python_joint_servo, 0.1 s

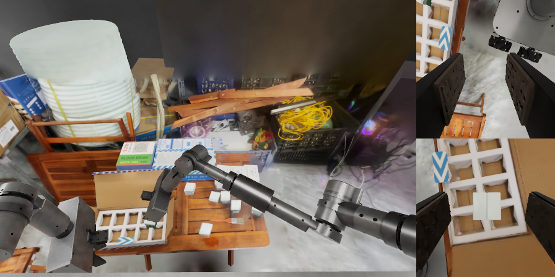R joints 153 -118 -117 -47 42 66 -30, 435 211 151, 5 49 -87, 100 -9 0, 61. L joints 80 80 -45 -139 -29 110 -7, 255 288 252, 2 -6 -100, -94 -34 1, 34. Torso joints 201. Base. Camera 81 1 829, 73 0 -68, 0 -100 0
right.servo_j([2.675, -2.060, -2.047, -0.821, 0.734, 1.156, -0.524])
right.gripper.move(0.061)
left.servo_j([1.397, 1.404, -0.787, -2.428, -0.498, 1.925, -0.118])
left.gripper.move(0.034)
torso.move(0.201)
base.move(0.000, 0.000, 0.000)

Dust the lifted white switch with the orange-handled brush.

finish()
